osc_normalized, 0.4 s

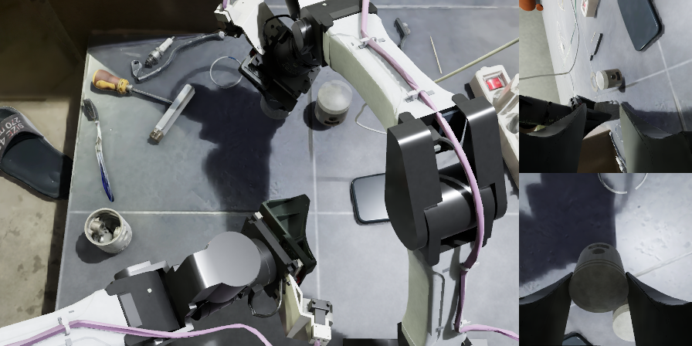R 416 -33 78, 18 45 -88, 88 -47 -6, 57. L 188 -56 158, 46 -79 -41, -37 24 -89, 38. Camera -2 -6 848, 34 1 -94, 1 -100 0

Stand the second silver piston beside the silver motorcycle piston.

[0.004, 0.001, -0.009, -0.006, -0.010, 0.012, -0.01, -0.038, -0.047, -0.008, 0.107, -0.117, -0.016, 0.13]
